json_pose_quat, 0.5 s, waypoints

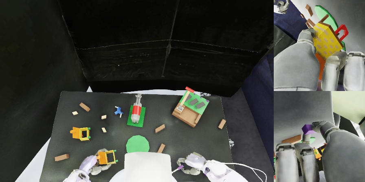R 211 -240 56, -18 47 -87, -92 -38 -2, 12, tips -36 -93 190, -34 -110 190, -18 -81 94, 4 -77 91, 19 -89 78. L 259 200 93, 16 -78 -61, 95 30 -12, 66, tips -52 65 198, -52 145 197, -19 77 97, 5 76 97, 19 85 80. Camera 75 38 1285, 47 -2 -88, -2 -100 1
{"right": {"position": [0.211, -0.240, 0.056], "rotation": [0.150, -0.805, 0.534, 0.211], "gripper": 0.012, "thumb": [-0.036, -0.093, 0.190], "index": [-0.034, -0.110, 0.190], "middle": [-0.018, -0.081, 0.094], "ring": [0.004, -0.077, 0.091], "little": [0.019, -0.089, 0.078]}, "left": {"position": [0.259, 0.200, 0.093], "rotation": [0.322, 0.508, 0.738, -0.306], "gripper": 0.066, "thumb": [-0.052, 0.065, 0.198], "index": [-0.052, 0.145, 0.197], "middle": [-0.019, 0.077, 0.097], "ring": [0.005, 0.076, 0.097], "little": [0.019, 0.085, 0.080]}}

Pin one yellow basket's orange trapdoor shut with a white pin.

{"right": {"gripper": 0.000}, "left": {"position": [0.351, 0.143, 0.139], "rotation": [0.409, 0.625, 0.643, -0.169], "gripper": 0.048}}
